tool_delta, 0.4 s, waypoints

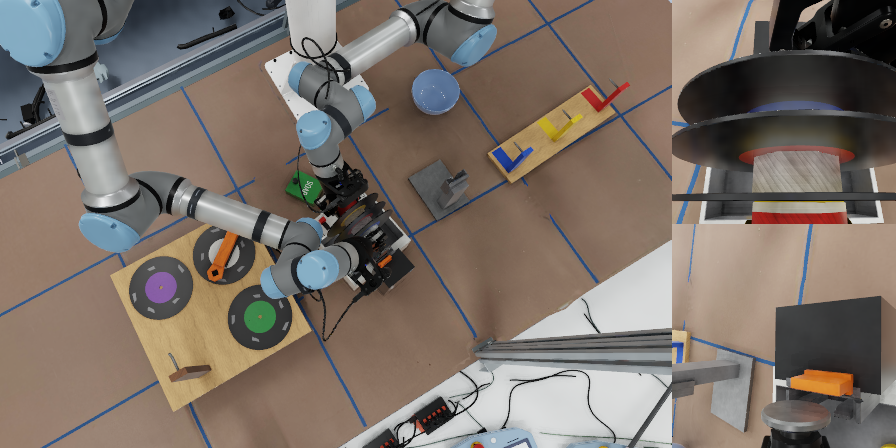R 103 1246 277, 44 83 35, -64 56 -53, 34. L 26 1246 372, 26 92 -31, -77 0 -63, 61. Camera 1445, 0 97 26, 100 0 0

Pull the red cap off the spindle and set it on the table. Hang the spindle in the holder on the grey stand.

R492416526500501505466 L503411471499497504461
